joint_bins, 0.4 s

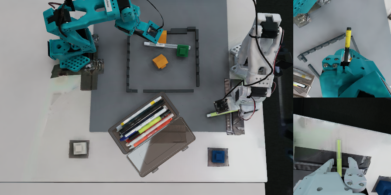R joints -87 -28 62 51 18, -144 -231 18, -12 1 -99, -96 -26 11, 25. L joints -11 -21 26 84 -128, 42 82 81, -1 -1 -100, 92 -38 0, 10. Camera -255 -14 863, 15 5 -99, 6 -100 -4

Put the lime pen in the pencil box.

127 131 128 126 128 0 185 118 132 123 227 0
